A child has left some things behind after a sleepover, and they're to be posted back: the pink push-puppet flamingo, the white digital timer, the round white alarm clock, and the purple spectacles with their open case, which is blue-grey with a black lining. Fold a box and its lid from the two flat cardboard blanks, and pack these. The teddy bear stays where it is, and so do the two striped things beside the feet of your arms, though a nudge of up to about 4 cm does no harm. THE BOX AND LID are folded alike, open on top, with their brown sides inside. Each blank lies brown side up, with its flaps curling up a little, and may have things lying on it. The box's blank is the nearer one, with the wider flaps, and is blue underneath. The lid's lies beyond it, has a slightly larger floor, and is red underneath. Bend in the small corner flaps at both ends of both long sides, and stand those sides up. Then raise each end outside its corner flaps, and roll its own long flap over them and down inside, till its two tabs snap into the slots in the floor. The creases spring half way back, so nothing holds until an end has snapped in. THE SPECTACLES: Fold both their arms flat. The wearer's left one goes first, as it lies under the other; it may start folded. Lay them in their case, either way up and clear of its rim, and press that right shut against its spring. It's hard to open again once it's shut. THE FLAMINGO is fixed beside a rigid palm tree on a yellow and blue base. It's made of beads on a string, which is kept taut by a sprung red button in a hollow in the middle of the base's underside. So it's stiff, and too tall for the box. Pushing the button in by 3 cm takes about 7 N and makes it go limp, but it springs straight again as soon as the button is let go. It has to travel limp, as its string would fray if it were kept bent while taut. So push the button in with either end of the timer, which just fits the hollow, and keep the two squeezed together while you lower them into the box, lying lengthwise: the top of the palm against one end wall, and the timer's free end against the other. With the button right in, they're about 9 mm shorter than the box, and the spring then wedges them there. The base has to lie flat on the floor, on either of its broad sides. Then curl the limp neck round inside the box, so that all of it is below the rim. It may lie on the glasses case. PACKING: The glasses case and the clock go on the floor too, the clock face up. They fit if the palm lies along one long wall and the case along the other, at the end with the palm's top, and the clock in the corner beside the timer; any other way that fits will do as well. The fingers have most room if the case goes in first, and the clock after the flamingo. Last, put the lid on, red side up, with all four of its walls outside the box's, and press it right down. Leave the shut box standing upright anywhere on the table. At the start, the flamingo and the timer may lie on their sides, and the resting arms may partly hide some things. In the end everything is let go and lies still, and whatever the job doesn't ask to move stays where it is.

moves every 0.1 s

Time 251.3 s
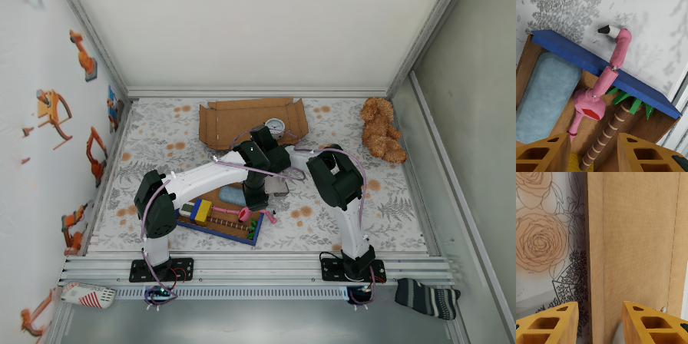C560 R494731414468568566499430571028 L495708342502600499521499402031

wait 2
R499504503502500501500 L485498500499498500500
R499508506505500501500 L471497501499495500500
R499511508506500501500 L461495501499494500500
R500511510507500501500 L452490501500492500500
R499508513509500501500 L450486501501492498500
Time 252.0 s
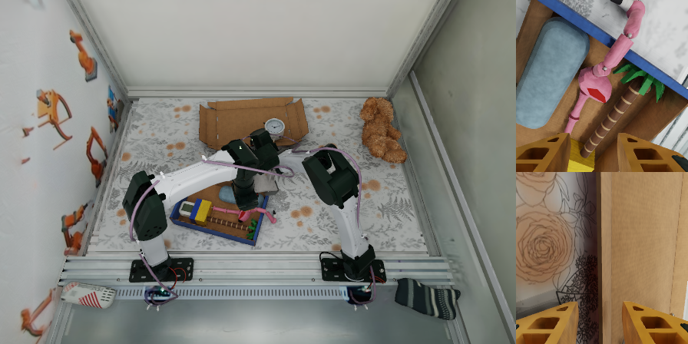C560 R493735416467564570499426567028 L485708343501600499526498403031

R499506512509501501500 L453488499501493499500
R502508508506501500500 L452491498500493500500
R504509503 L451492497499493500500
R505510500 L452494496499493501500
R505511499 L450493494499493501500
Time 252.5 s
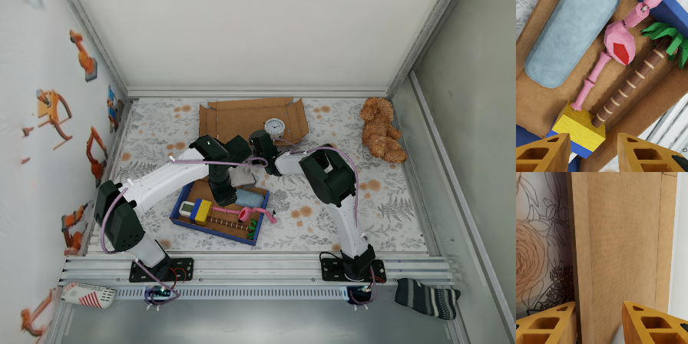C560 R492734419466557575501420561028 L470705346504600501535499406031

R505511498497500498500 L450493492498494502500
R505511498497500498500 L451495491497495503500
R505511498497500498500 L463497490497497503500
R505511498497500498500 L468498488497497503500
R505511498497500498500 L470499488497497503500
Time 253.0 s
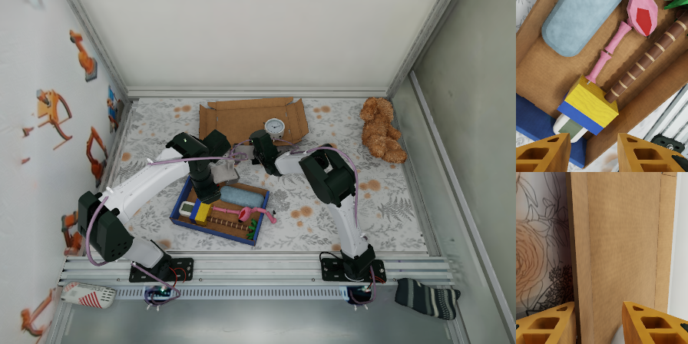C560 R492734419466557575501420560028 L458702347504600501540500409031

R505511498497500498500 L468498488497497502500
R504511497497500498500 L470498488497497502500
R503511496497500498500 L474499487497498502500
R503511496497500498500 L477500487496498502500
R503511496497500498500 L479501487496498502500
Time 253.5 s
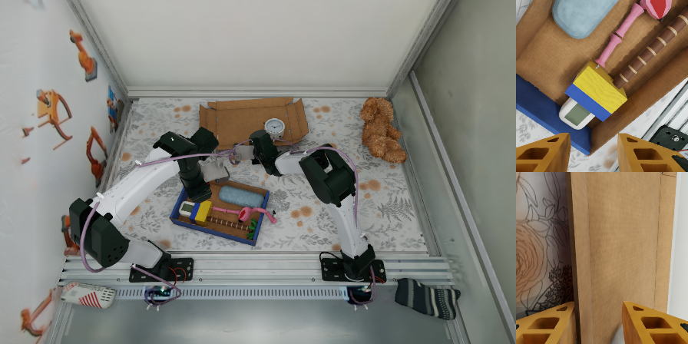C560 R492734419466557575501420560028 L452701347504600502543500410031

R503511496497500498500 L479500488497497502500
R503511496497500498500 L479500487497497502500
R504510497497500498500 L481500487497498502500
R504510497497500498500 L484501487497498502500
R503510496497500498500 L487502487496499502500
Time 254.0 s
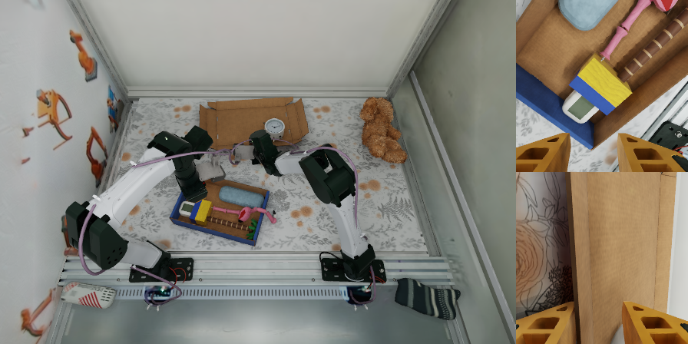C560 R492734419466556575501420560028 L449701347504600502544500410031

R503510496497500498500 L488502487496499502500
R503510496497500498500 L488501487497498502500
R503510496497500498500 L488501487497498502500
R503510496497500498500 L488502488497498502500
R503510496497500498500 L488501488497498502500
R503510496497500498500 L488501488497498502500
R503511496497500498500 L488501487497498502500
R503510496497500498500 L488501488497498502500
R503510496497500498500 L489501488497498502500
R503510496497500498500 L489501488497498502500
R503510496497500498500 L489501488497498502500
R503510496497500498500 L489501488497498502500
R503510496497500498500 L489502487497498502500
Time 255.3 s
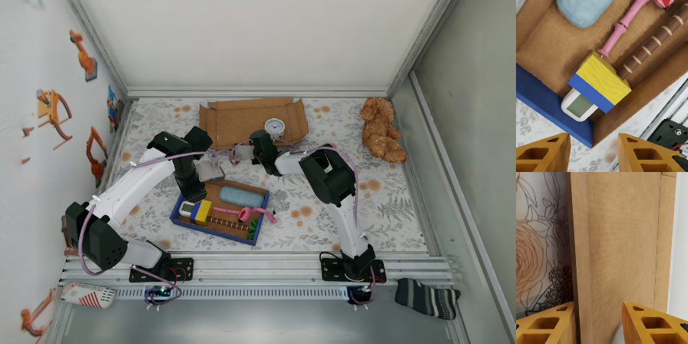C560 R492734419466556575501420560028 L449701346503600501544499410031

R503510496497500498500 L490501489497498501500
R503510496497500498500 L493500493
R503510496497500498500 L495501496
R503510496497500498500 L496501496
R503510496497500498500 L496501496
R503510496497500498500 L496501496
R503510496497500498500 L496501496
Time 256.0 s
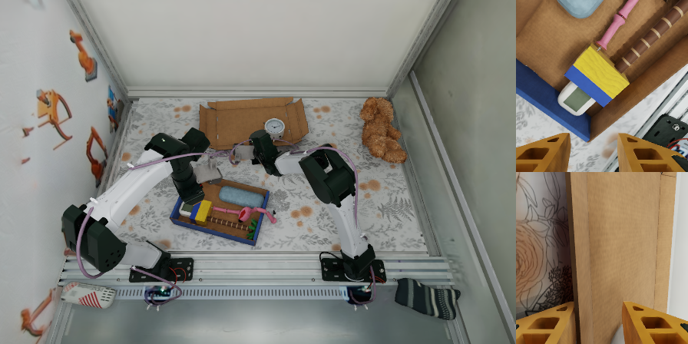C560 R492734419466556575501420560028 L447701345503600500545499411031

R503510496497500498500 L496501496
R504511496497500498500 L497500497
R504510496497500498500 L499500498
R503510496497500498500
R503510496497500498500
R503510496497500498500
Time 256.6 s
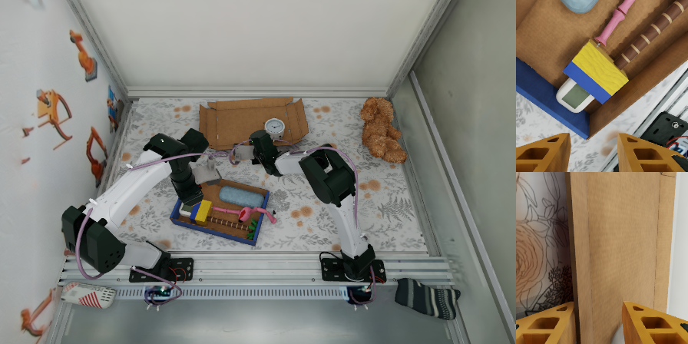C560 R492734419466556575501420560028 L446701344502600499545498411031

R503510496497500498471
R503510496497500498471
R502504498498500499490
R502503497496500500500
R502503497496501500500
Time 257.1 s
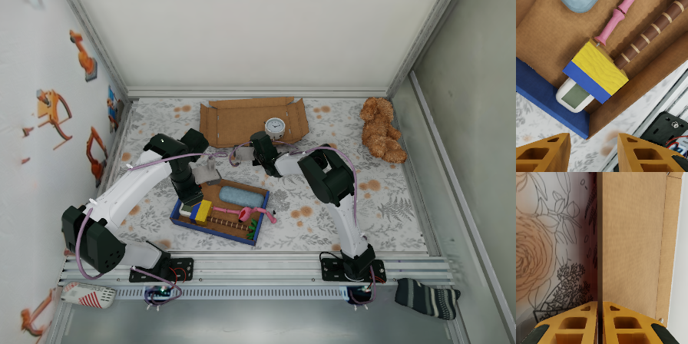C560 R493735419467557576499420560002 L446701344502600499545498411031

R501503497496500500500
R502503497496501500498
R501503497496500500498
R502504497496500500498
R502503497496501500498
R501503497496501500498
R501503497496500500498
R501503497496500500498
R502503497496501500498
R498501492490503500498
R494498487484505500498
R492495484479508500498
R492494479475510499498
R491494473475512501498
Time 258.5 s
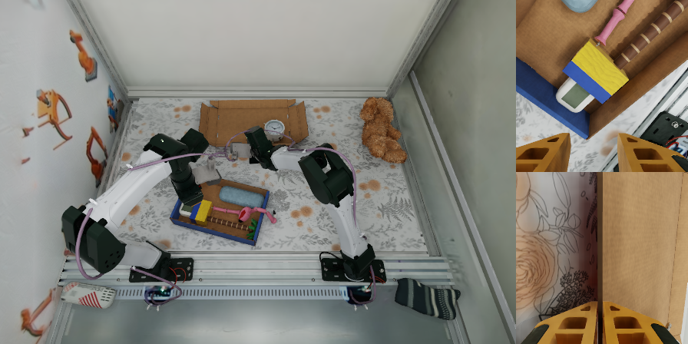C560 R491735417472568568503430571002 L446701344502600499545498411031

R491495469476513502498
R492495468478514502498
R493495468479515503498
R493494468479515504498
R493494469479516504498
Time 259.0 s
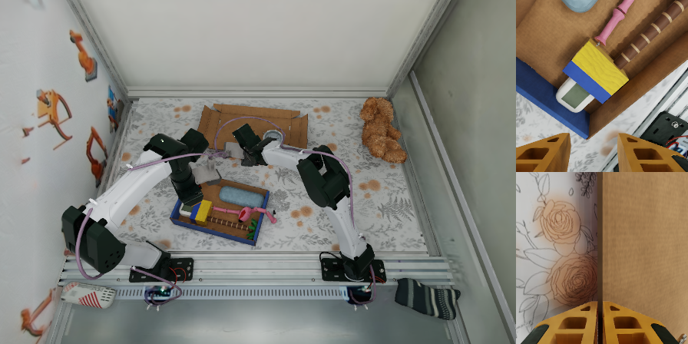C560 R487734408479581555515447584002 L446701344502600499545498411031

R492494468478516504498
R492494467478516504498
R492494465478516506498
R493495462478517507498
R495495470482513506498
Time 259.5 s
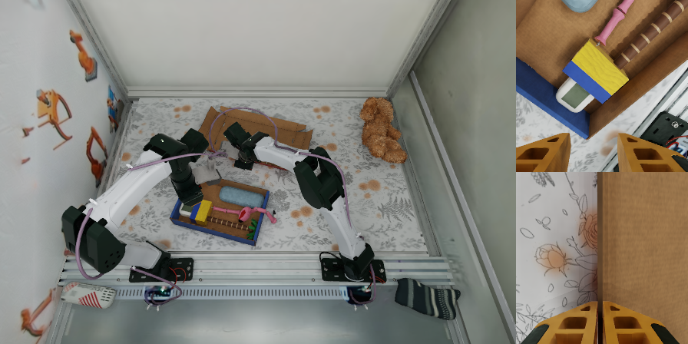C560 R484734400483589542532465588002 L446701344502600499545498411031

R494496471483512507498
R493495473483512508498
R491495472483512508498
R491496475485510507498
R490496476486509507498
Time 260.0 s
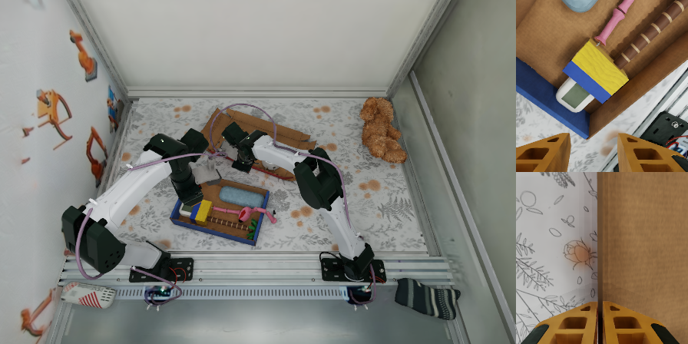C560 R484734395483593534542476587002 L446701344502600499545498411031

R490496476487508507498
R490496476486508507498
R490496475486509507498
R489496474485509508498
R490496476487508507498
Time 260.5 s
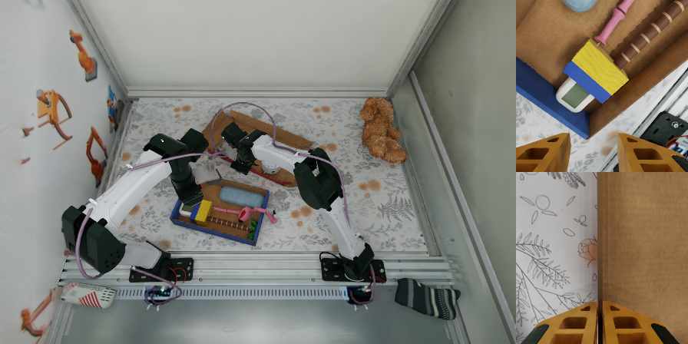C560 R483734393482594530549482585002 L446701344502600499545498411031

R490496478488506506498
R491497479489504505498
R491497480490504505498
R492497481491503504498
R492497481491503504498
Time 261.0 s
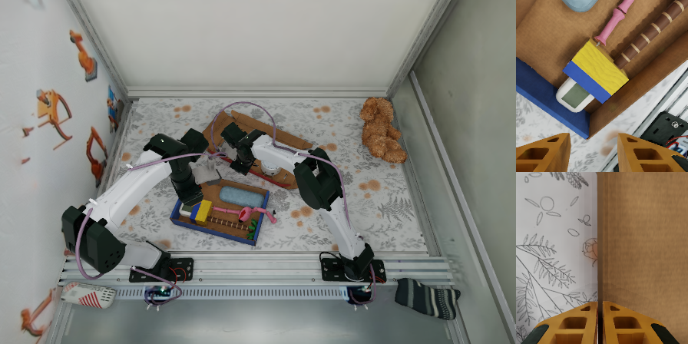C560 R483734392482594528551485585002 L446701344502600499545498411031

R492496482491503504498
R492497481491503504498
R492497481491503504498
R492497482491502504498
R492497482491502504498
R490496478491502504498
R489495474491502504498
R488495472491502504498
R489495472491502504498
R489495471491502504498
R490495470491501504498
R489494468491500504498
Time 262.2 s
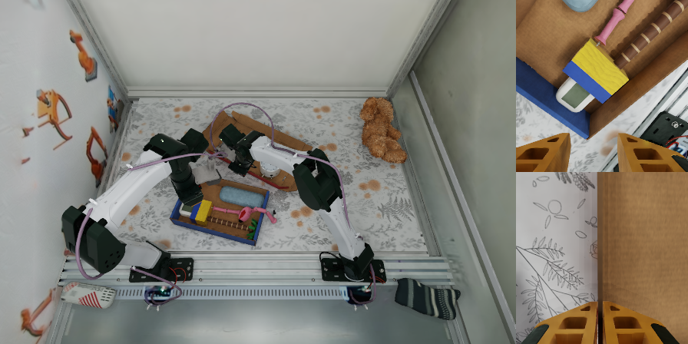C560 R482734391482594529553485583002 L446701344502600499545498411031

R489494466491500504498
R490494468491500504498
R491494470491500504498
R492494472491499504498
R492494473491499504498
R492494473491499504498
R492494473491499504498
R492494473491499504498
R492494473491499504498
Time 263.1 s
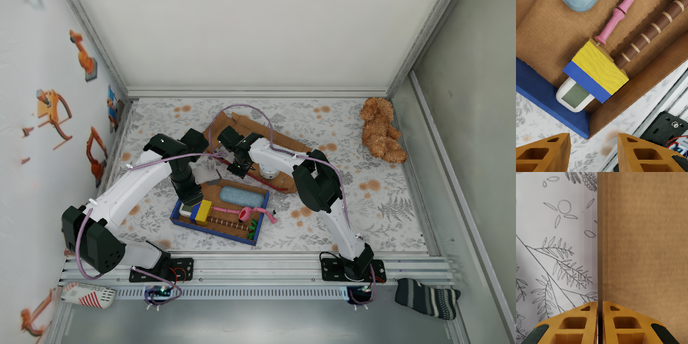C560 R481734389482594529554484583002 L446701344502600499545498411031

R494495481493500504518
R496496488495500503518
R498496497499500502533
R500492512504501501521
R500476513504501501511
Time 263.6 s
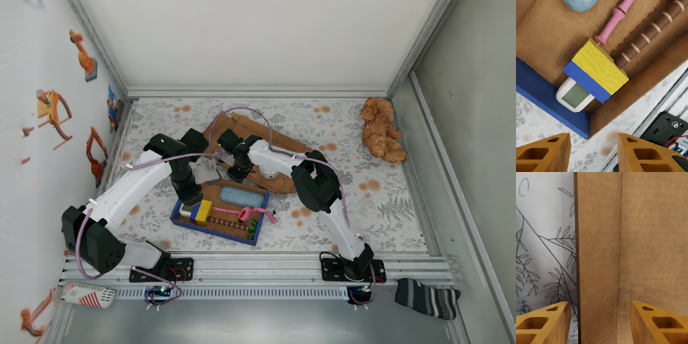C560 R481737386483595525553488584039 L446701344502600499545498411031

R498460509504501502500
R498445509504501503500
R499434508504501503500
R502430505504501502500
R505430503503501501500
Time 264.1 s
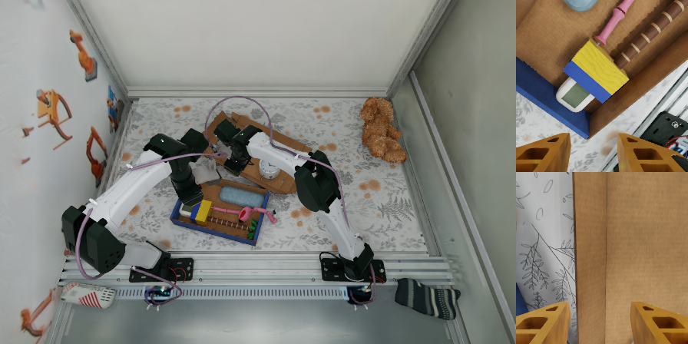C560 R479725388481595526553487584039 L446701344502600499545498411031

R520441497501507502495
R533452491498514502495
R545459487496520503492
R548452487497523506495
R545446489499525509492
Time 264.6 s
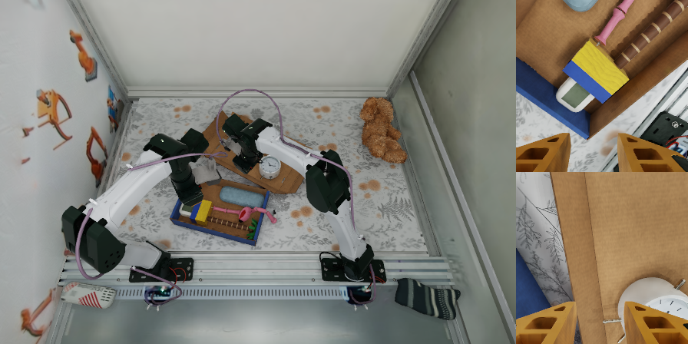C560 R491719384488597522566491575029 L446701344502600499545498411031

R542445488500525510494
R541448487499525510492
R541453485498525509494
R543461484498525509495
R545468482497525509500
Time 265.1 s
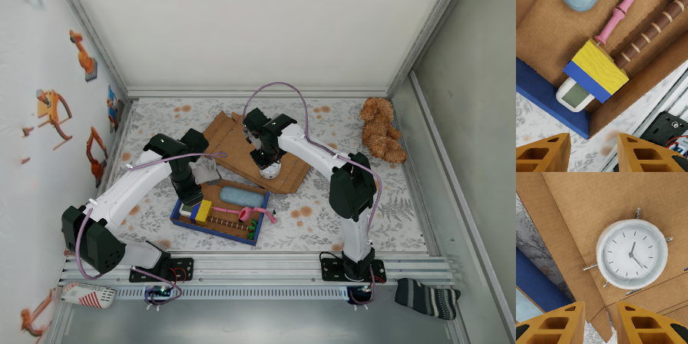C560 R507711379490597522585497553019 L446701344502600499545498411031

R533472486499519508500
R531473488500519509500
R533475486500519509500
R527475489501516509500
R528472492502518510494
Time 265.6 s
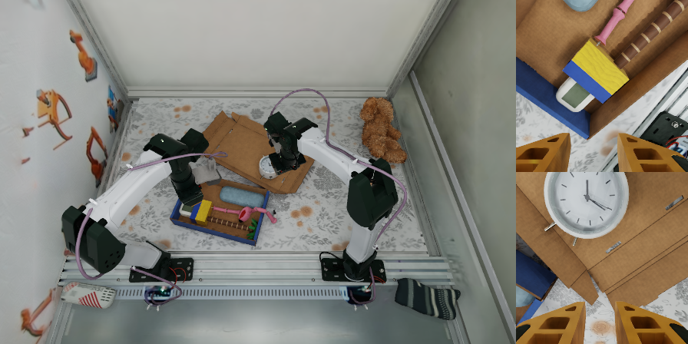C560 R521712373493598517595501532017 L446701344502600499545498411031

R529473491502519510494
R525476491502516509500
R528475491502517509500
R530476489502518509500
R525478490502515508500
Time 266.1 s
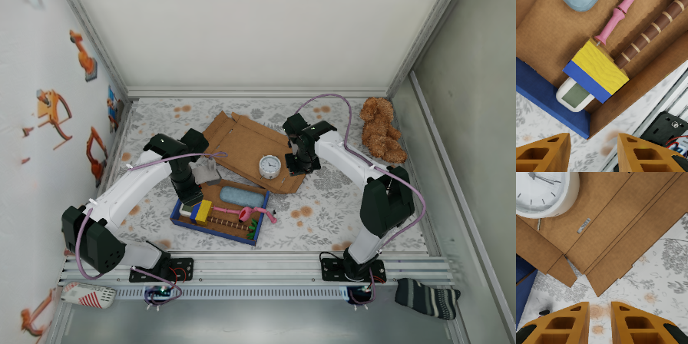C560 R533712368493599515599506512013 L446701344502600499545498411031

R525478490502516508500 L514500501500503500500
R525479489502516508500 L530500502500506500500
R527481488501516508500 L536500503501507500500
R529480488501517508495 L543500508501507500500
R530480487501517508495 L545499511502506499500
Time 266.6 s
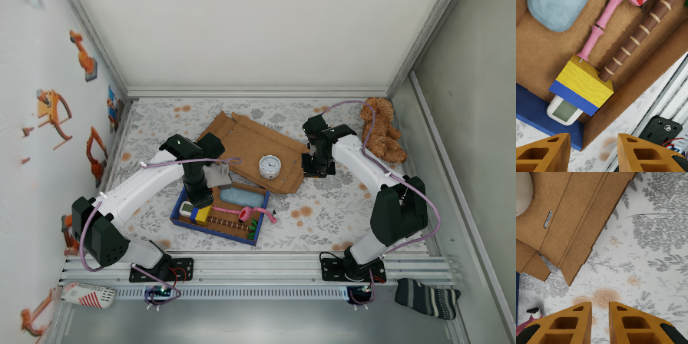C560 R544712365491599513599510492009 L456702342500600497536497407031

R526481487501515507500 L543499512502505498500
R528482485501516506500 L545499512502505498500
R529483483500516506500 L548499512503506498500
R527484483500515506500 L545499512503505497500
R529484482499516506500 L546501510502506498500
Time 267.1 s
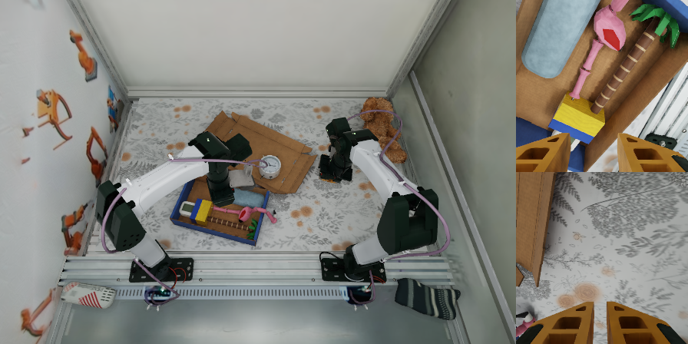C560 R557712361490599512595513472007 L471701343500600498526498403031

R529484481499516506500 L548501511502506498500
R526485481499515506500 L546501510502506498500
R529485479499516505492 L542508503501511498500
R531486478498517506492 L539513499501515498500
R524485481499514505500 L532512500501513498500
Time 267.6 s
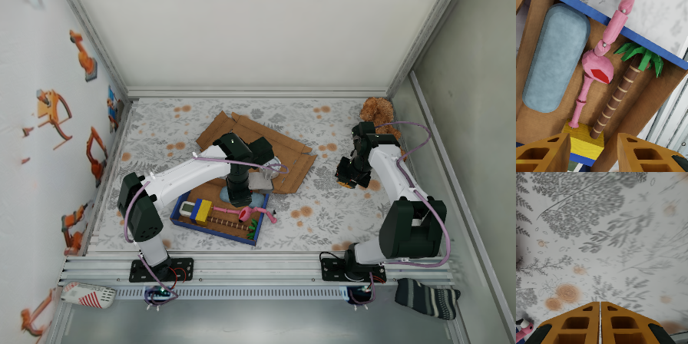C560 R570712357488599510585515450000 L484703343499600498514498401031

R511485485501507504500 L538514501502517498500
R498484488502502503500 L542515501503520497500
R495484490503500503500 L549518499503525496500
R496484491503500502500 L548520497503526496500
R496484491503500502500 L539516501502520496500
